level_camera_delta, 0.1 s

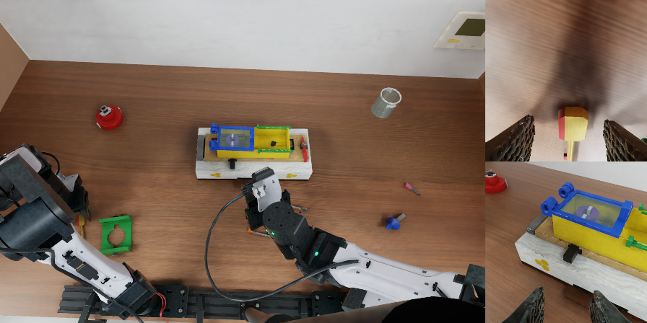R 36 672 273, -43 37 82, 89 0 46, 29. L -418 821 239, 9 97 -23, 95 -1 31, 45. Camera 836, 2 89 45, 100 -2 0

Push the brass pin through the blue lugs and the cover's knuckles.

R500500500500500500501 L500500501500500500455
